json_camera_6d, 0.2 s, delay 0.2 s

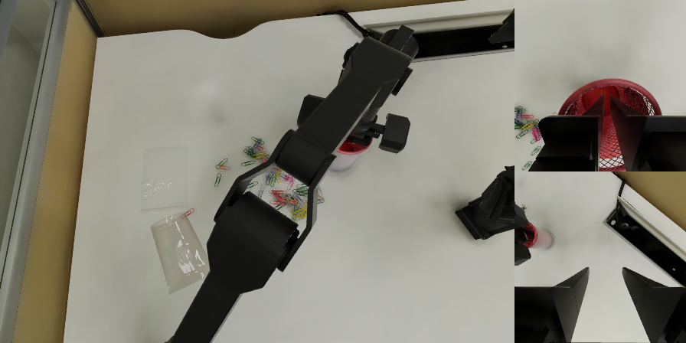R 413 -239 515, -25 18 95, 68 -67 31, 50. L 175 -67 616, 11 25 96, 94 27 -18, 8. Camera 598, 0 -39 -92
{"right": {"position": [0.413, -0.239, 0.515], "rotation": [-0.689, -0.724, -0.046, 0.679, -0.666, 0.307], "gripper": 0.050}, "left": {"position": [0.175, -0.067, 0.616], "rotation": [0.309, -0.930, 0.202, 0.945, 0.275, -0.179], "gripper": 0.008}}

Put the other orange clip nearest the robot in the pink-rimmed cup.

{"right": {"position": [0.413, -0.239, 0.515], "rotation": [-0.689, -0.723, -0.046, 0.679, -0.666, 0.307], "gripper": 0.050}, "left": {"position": [0.164, -0.083, 0.549], "rotation": [0.333, -0.938, 0.093, 0.925, 0.306, -0.223], "gripper": 0.018}}
